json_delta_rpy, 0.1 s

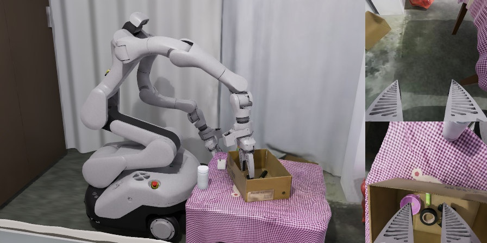R 612 -307 85, 15 -2 -99, -49 86 -9, 73. L 433 230 -143, 50 1 -86, -2 -100 -2, 119. Base. Camera 679 -1847 878, -22 91 -34, 97 23 0

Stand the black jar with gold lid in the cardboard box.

{"right": {"position": {"x": 0.2, "y": 7.7, "z": 3.8}, "rotation": {"roll": 0.3, "pitch": 0.1, "yaw": 0.9}, "grip": 0.62}}
